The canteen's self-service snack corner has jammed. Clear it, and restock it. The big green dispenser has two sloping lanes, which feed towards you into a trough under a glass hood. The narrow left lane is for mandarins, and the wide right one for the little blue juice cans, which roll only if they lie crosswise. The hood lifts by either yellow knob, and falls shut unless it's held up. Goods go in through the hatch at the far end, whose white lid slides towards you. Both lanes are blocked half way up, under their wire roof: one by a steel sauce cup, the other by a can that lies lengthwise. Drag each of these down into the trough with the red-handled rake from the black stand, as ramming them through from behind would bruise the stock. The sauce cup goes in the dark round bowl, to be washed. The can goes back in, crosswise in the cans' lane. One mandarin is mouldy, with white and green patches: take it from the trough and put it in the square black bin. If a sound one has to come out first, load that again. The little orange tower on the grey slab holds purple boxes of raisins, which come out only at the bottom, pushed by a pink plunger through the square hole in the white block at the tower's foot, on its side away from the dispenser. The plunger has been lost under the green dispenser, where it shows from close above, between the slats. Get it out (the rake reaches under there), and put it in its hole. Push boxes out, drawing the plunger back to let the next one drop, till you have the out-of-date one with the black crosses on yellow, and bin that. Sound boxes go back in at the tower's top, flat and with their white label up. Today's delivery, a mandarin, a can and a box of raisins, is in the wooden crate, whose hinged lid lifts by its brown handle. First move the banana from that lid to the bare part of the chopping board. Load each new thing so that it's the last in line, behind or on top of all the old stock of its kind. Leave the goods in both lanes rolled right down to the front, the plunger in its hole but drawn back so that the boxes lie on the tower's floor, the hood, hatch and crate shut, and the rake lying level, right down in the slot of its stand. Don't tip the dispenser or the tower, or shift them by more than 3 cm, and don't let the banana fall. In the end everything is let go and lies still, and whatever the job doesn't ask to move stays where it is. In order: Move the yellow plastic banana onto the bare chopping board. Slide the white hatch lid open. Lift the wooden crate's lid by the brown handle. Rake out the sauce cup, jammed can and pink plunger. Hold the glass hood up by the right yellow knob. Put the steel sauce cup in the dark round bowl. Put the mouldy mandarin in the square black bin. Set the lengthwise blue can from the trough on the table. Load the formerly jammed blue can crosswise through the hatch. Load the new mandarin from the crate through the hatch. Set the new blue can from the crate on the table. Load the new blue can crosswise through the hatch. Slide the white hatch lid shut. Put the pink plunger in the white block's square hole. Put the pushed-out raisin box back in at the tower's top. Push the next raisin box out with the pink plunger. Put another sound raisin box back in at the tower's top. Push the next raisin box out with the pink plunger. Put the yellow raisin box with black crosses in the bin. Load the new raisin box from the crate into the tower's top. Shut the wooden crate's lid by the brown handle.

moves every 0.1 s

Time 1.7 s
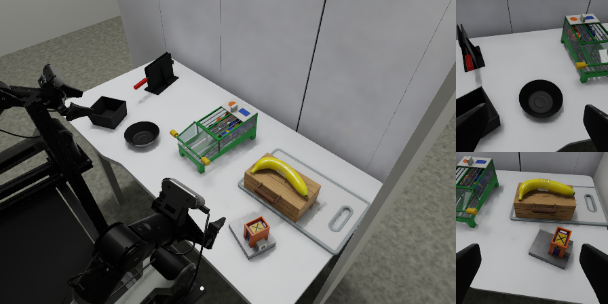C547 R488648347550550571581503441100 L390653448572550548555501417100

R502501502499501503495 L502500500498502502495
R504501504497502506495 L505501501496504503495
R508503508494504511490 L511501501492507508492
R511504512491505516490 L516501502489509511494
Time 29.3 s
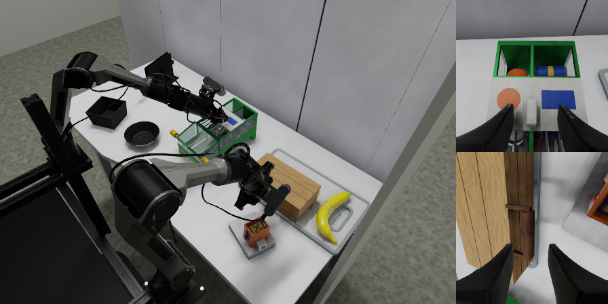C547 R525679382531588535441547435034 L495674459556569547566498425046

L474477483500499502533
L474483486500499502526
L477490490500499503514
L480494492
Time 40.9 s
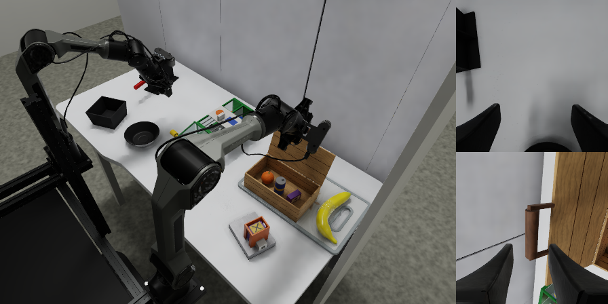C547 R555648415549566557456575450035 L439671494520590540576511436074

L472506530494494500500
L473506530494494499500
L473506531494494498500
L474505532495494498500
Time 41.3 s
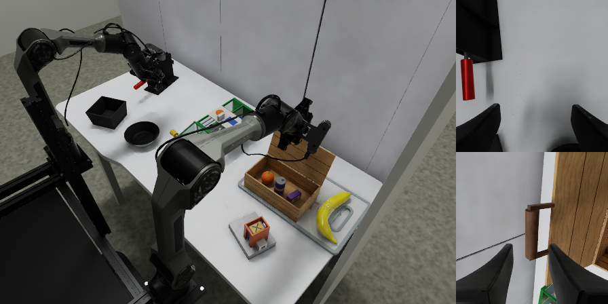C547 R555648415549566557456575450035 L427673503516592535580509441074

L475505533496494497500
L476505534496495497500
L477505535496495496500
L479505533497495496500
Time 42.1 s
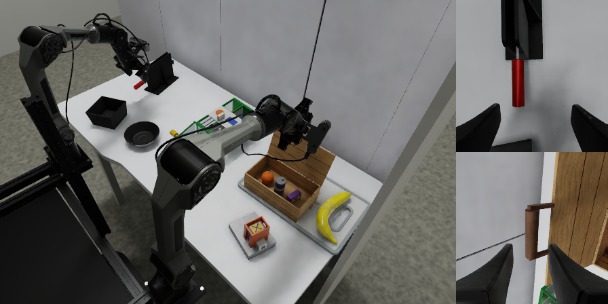C547 R555648415549566557456575450035 L411676519514595529585503448074

L496501516501498496500
L498501515501498496500
L498500514501498496500
L498500514501498496500
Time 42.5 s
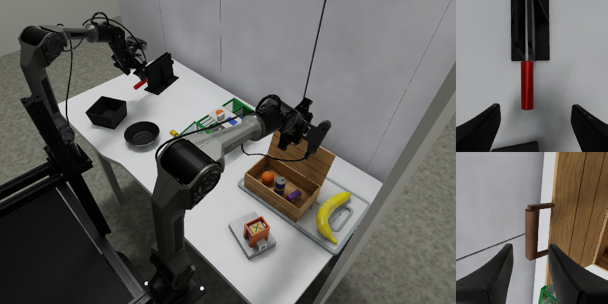C547 R555648415549566557456575450035 L408676521515595528586502449074

L498500514501498496500
L498501514501498496500
L499501513501498497500
L501500511502498497500
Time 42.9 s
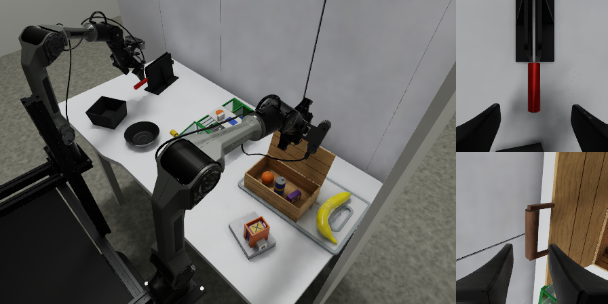C547 R555648415549566557456575450035 L407677523515595528586501450074

L503499510502498497500
L503499509502499497500
L503499508502499497500
L503499508501499497500
L503500508501498497500
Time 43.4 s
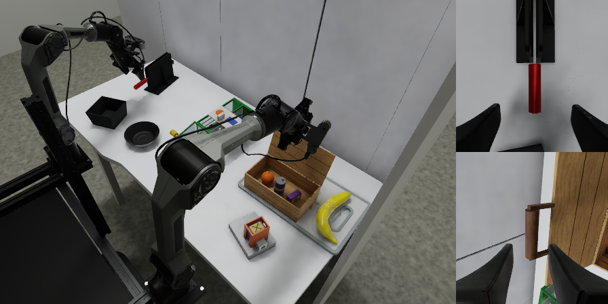C547 R555648415549566557456575450035 L407677523516595528586501449074

L503500508501498497500
L503500507501498497500
L503500507501498497500
L503500507501498497500
L503500508501498497500
L502500508502498498500
L502499507502498498500
L503499507501499497500
L504506509501499497483
L504511511502499498483
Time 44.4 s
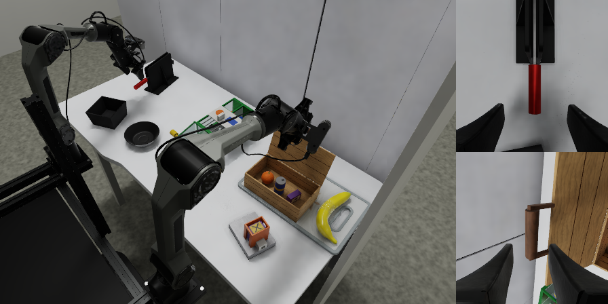C547 R555648415549566557456575450035 L407677524516595528586500450066

L506519513502498498477
L506523513501498498485
L505524512501498498492
L504522511
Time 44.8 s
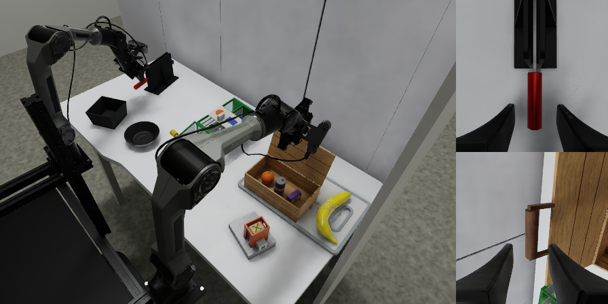C547 R555648415549566557456575450035 L408683526516594528586500450043

L503518510
L503515509
L502513509
L502511508
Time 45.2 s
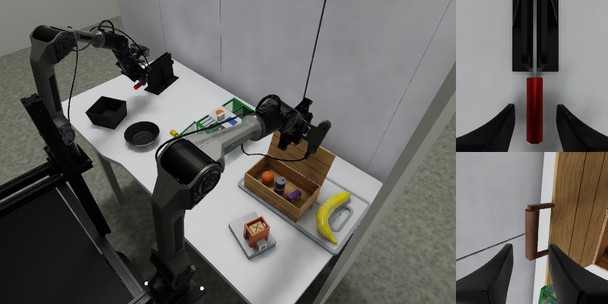C547 R555648415549566557456575450035 L409687528517594529587500450043

L502511508
L502511507
L502510507
L501508506
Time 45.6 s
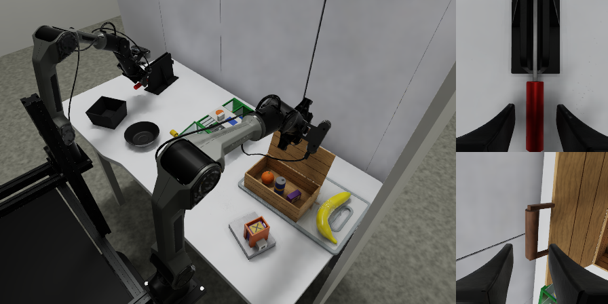C547 R555648415549566557456575450035 L409689528517594529587500450043

L501505505
L501504505
L500504505
L500504505
L500504505
L501504505
L501504505
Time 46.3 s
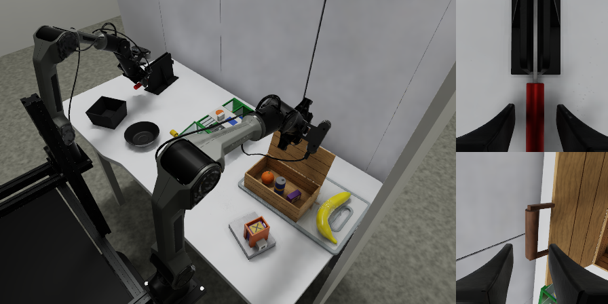C547 R555648415549566557456575450035 L410690529517594529587500450043

L501503503
L501502503
L500502503
L500502503
L500502503
L501502503
L501502502
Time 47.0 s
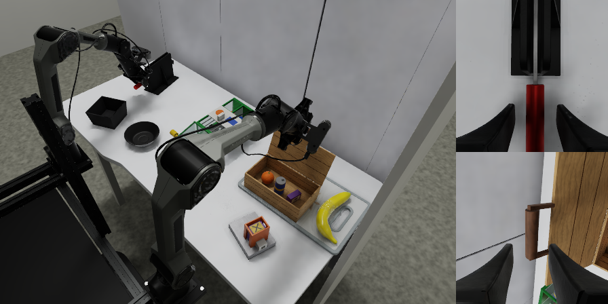C547 R555648415549566557456575450035 L410691529517594529587500450043

L501501502
L500501502
L500501502
hold
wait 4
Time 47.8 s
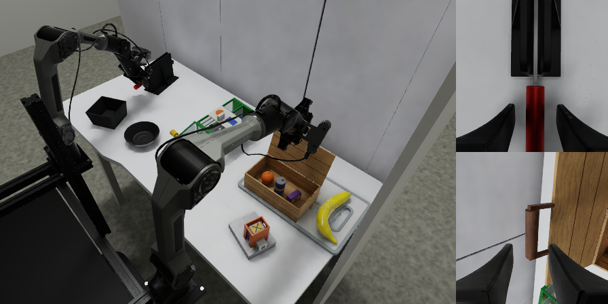C547 R555648415549566557456575450035 L410691529517594530587500450043

hold
hold
L500500500500500500460
L500500500500500500460
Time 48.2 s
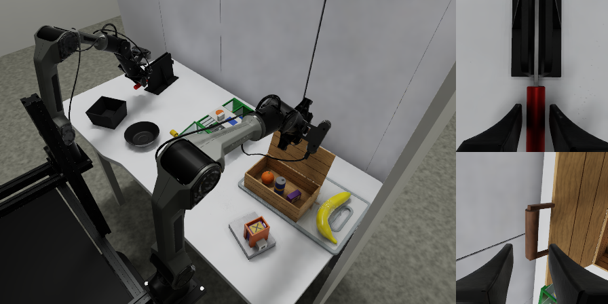C547 R555648415549566557456575450035 L410691530517594530587500451023

L500500500500500500473
L500500500500500500483
L500500500500500500483
L500500500500500500483
L500495500
L500490500
L500477500
L500465500
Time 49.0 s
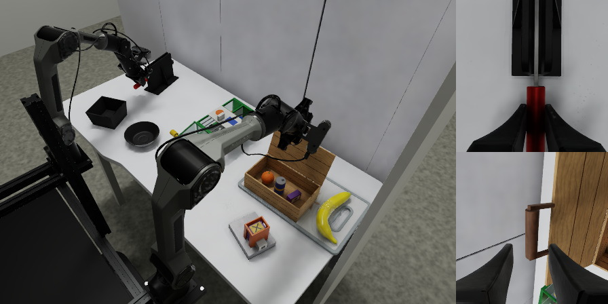C547 R555648415549566557456575450035 L410689529516594529587500451018

L500455499
L500450500
L500458500
L500467499
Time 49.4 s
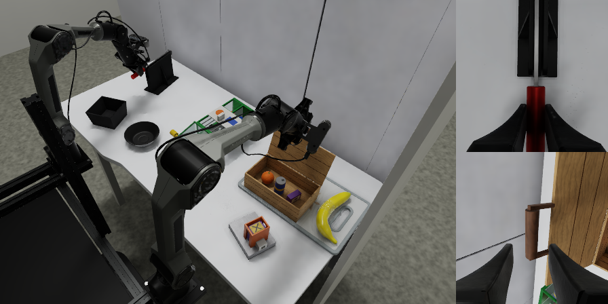C547 R555648415549566557456575450035 L409679530516594529587500451018

L501479498
L501485498
L501488499
L502489500
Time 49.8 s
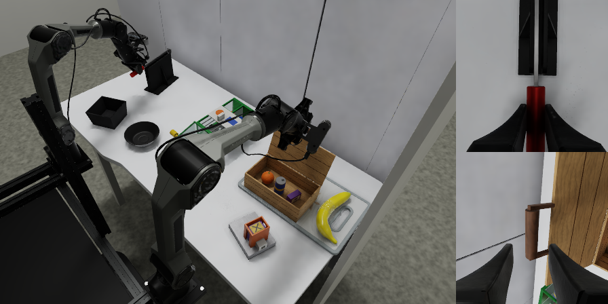C547 R555648415549566557456575450035 L409676529516595528587500451018

L502489500
L502488500
L502488500
L502489500
L502489500
L502489500
L502488500
L502489500
L502490500
L502492500
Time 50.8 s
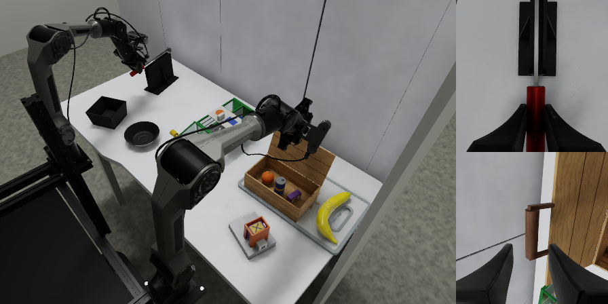C547 R555648415549566557456575450035 L409675529516594529587500451018

L502493500
L502493500
L501493500
L502493500
L502493500
L501493500
L502493500
L502493500
L502493500
R492503500500499502500 L506490493
R484507500500498505500 L511488486
R472513499500497508507 L516485475502500498490
R464517499501496511507 L519486466502500497490
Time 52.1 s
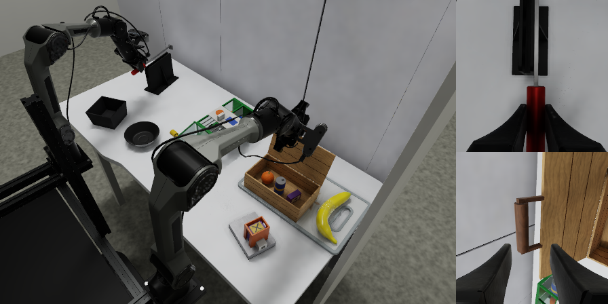C547 R552650414547567557454574451038 L412672527518594530587499452018

R460519500501495513500 L519487463
R457520500500494514500 L518486463502501498490
R456520500500494514500 L517484463503501497490
R454521500500494514500 L515484461503501497490
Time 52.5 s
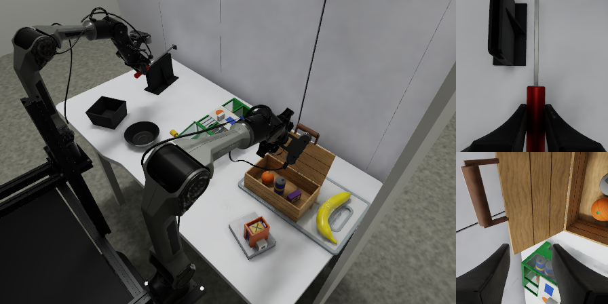C547 R538656414533573560446567449041 L419666513522592532587496451018

R454521500500494514500 L514484460504501496490
R454520500500493514500 L513484461504502495490
R454520500500493515500 L513483461504502495490
R453520499500493515500 L512483461504502494490
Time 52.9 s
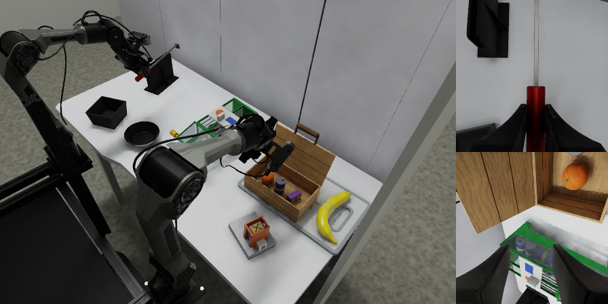C547 R524662413518576562439559446041 L424661500528589535586493449018

R453520499500494515500 L512482461504503493490
R453520499500494515500 L510483460504503493490
R453519499500494515500 L509483460504504492490
R453519499499494516500 L508484460504504491490
